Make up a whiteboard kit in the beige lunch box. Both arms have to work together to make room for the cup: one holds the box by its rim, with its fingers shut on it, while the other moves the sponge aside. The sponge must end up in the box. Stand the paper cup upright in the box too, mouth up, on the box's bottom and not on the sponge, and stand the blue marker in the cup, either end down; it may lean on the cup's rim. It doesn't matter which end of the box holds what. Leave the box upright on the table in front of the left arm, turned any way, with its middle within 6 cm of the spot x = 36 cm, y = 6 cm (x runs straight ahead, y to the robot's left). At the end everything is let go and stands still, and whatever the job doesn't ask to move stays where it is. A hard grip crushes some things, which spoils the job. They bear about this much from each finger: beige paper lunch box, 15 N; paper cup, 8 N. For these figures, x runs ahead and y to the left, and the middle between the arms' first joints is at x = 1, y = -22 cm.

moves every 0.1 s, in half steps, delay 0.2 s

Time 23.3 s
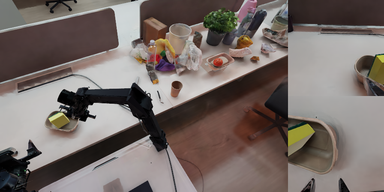C555 R413689342460591506590541485027 L363681303456512589589489545088

R503498502
R504496500
R503496502
R504496500
R503496502
R503496502
R503496502
R502496501
R503496502
R502498501
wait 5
R497512501
R495528502
R487548502500504500500
R480560503
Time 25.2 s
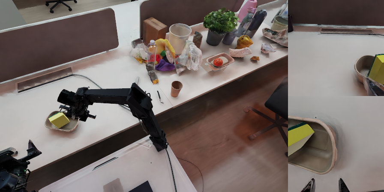C555 R413689342460592506590540485027 L363681303456512589589489545088

R476556505
R476546505
R481536505
R487520502
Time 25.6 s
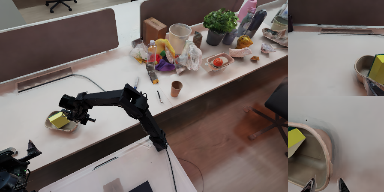C555 R411698342461592506590539483027 L363681303456512589589489545088

R490518501
R489518503
R491520504
R494518503
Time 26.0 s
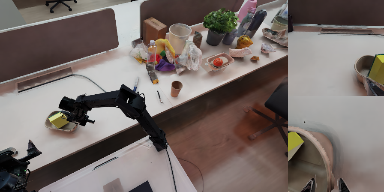C555 R408704342460592506590540483027 L363681303456512589589489545088

R491516504
R491518504
R494518503
R494510503
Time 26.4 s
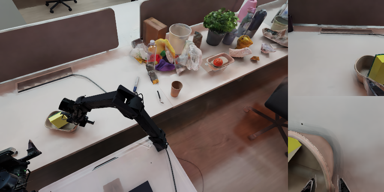C555 R407707342461592506590540483027 L363681303456512589589489545088

R495504504
R498502503
hold
hold
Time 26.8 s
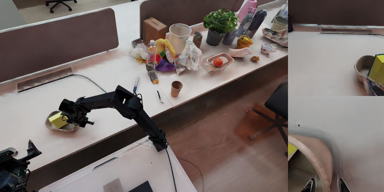C555 R406708342461592506590540483027 L363681303456512589589489545088

R499502502502500501479 L500500500500500500468
R499500502502500501479 L500500500500500500468
R499502502502500501489 L500500500500500500480
hold
hold
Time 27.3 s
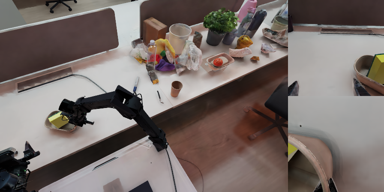C555 R406708343460591506590540483005 L363681303456512589589489545058

hold
R502502501501500498506
R503496499 L498500503495508502500
R503490499 L494498506489516503500
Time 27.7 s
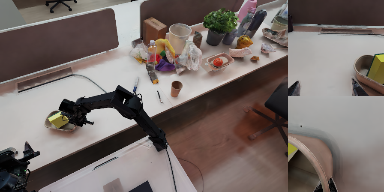C555 R405708343460591506590541483005 L363681303456512589589489545056

R499480497 L494490510484528507500
R496470495 L496484516482538511500
R485470487500496500500 L497486517481542510500
R478476483499494502500 L497486517481542513500
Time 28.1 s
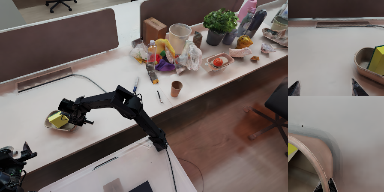C555 R406707343461592507590540483005 L361683303463519591591491540056

R473488478500492500500 L498488515481542513500
R474500476499492497500 L497494514478540511500
R474500476498490499500 L498496512476540510500
R473500478498490499500 L497498510477540508500
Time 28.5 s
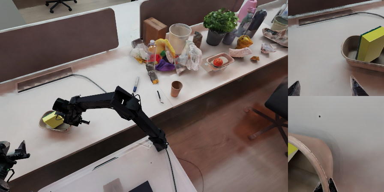C555 R401703340460591506590541486005 L359680306486532594599500515056

R472498477498490499500 L500500509477540508500
R471498474498490499500 L501500507478540506500
R472498473498490499500 L501500507478540506500
R471498474498490499500 L501500507478540506500
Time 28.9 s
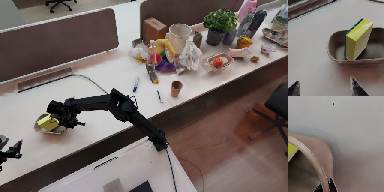C555 R395703337460592504591540490005 L356680308505546588599505492056

R473498475498490499500 L502498505478540506500
R474498474497490498500 L500500504476540505500
R474498474497488498500 L501500503476538505500
R474500474497488498500 L501500503476538505500
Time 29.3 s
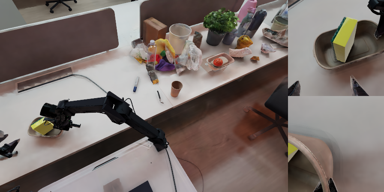C555 R390703333460592502591540494005 L353679310522559578594507468056

R477508476498490499500 L503502504476538502500
R479516477498492499500 L503504506476538502500
R488516484497494501500 L510512506481526501500
R494512490 L518514505489516499500
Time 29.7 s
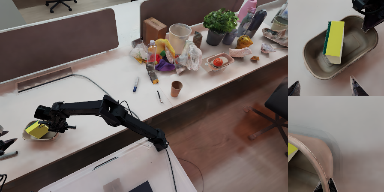C555 R385705329461592500592539499005 L350679312535571562584505446056

R496506495 L516514504493508496500
R495504497 L513512505496506495500
R496506495 L510510506
R496506495 L512510507497504498500
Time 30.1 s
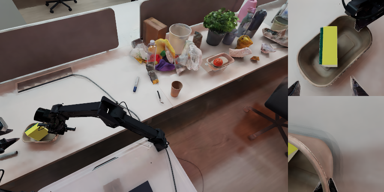C555 R384707328461592499592539500005 L351681314540575553578502438056

R497508496 L512510507
R498508495 L511510504
R500506496 L509506500
R500504496 L506502497
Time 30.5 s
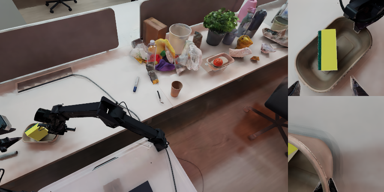C555 R383708328460592499592540500005 L352683316541576551576503435056

R502504497 L507500495
R502504497 L507500495
R502504497 L507500495
R500504496 L507500495
R502504497 L507500495
R502504497 L506500497
R502502497 L505498498
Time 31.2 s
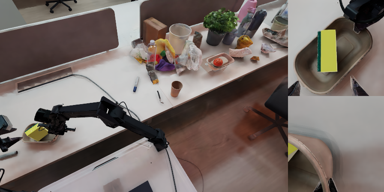C555 R383708328460592499592540500005 L352684316541576551576502435056

R500502496
R500502496
R502502497
R502502497
R502502497
R502502497
R502502497
R500502496
R500502496
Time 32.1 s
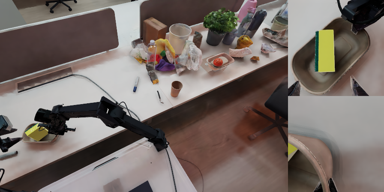C555 R383708328460592499592540500005 L353684316542576550576501435056

R502502497
R502502497
R500500496
R502502497
R502502497
R500500496
R500502496
R502502497 L501516510
R502502497 L505530519
R502500497 L509544528
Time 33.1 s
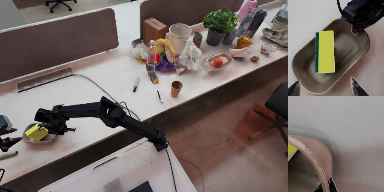C555 R383708328460592499592540500005 L353684316542575550576501435056

R502500497 L508546530
R502502497 L507540529
R502502497 L501524519
R502502497 L501520514
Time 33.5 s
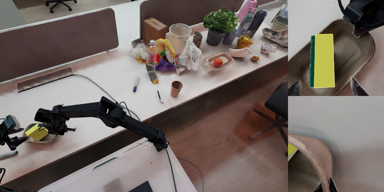C555 R383708328460592499592540500005 L356691320543575550576500435056

R500502496 L502520513
R502502497 L502522513
R502500497 L503520511
R502500497 L501518510
